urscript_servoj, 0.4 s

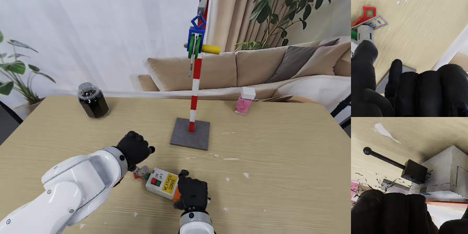R joints -106 -77 48 -101 -105 39 18, 351 -54 29, 34 31 -89, -91 33 -24, 80, tips -23 -88 213, -5 -198 208, -4 -128 129, 4 -129 100, 23 -132 101. L joints 86 -56 -59 -121 93 -14 -44, 413 121 145, 4 10 -99, 94 -35 0, 33, tips -18 138 197, -5 174 189, -21 139 96, -6 135 87, 10 128 81. Camera 161 -12 621, 68 1 -74, 0 -100 -1
servoj([-1.8434, -1.3505, 0.8304, -1.7572, -1.8370, 0.6867, 0.3084]) # right
rq_move(44) # right
set_thumb([-0.023, -0.088, 0.213]) # right
set_index([-0.005, -0.198, 0.208]) # right
set_middle([-0.004, -0.128, 0.129]) # right
set_ring([0.004, -0.129, 0.100]) # right
set_little([0.023, -0.132, 0.101]) # right
servoj([1.4973, -0.9820, -1.0239, -2.1136, 1.6265, -0.2512, -0.7719]) # left
rq_move(167) # left
set_thumb([-0.018, 0.138, 0.197]) # left
set_index([-0.005, 0.174, 0.189]) # left
set_middle([-0.021, 0.139, 0.096]) # left
set_ring([-0.006, 0.135, 0.087]) # left
set_little([0.010, 0.128, 0.081]) # left

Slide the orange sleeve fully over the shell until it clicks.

rq_move(158) # right
set_index([-0.006, -0.199, 0.208]) # right
servoj([1.5372, -0.9495, -1.0261, -2.0204, 1.6598, -0.2171, -0.6401]) # left
rq_move(161) # left
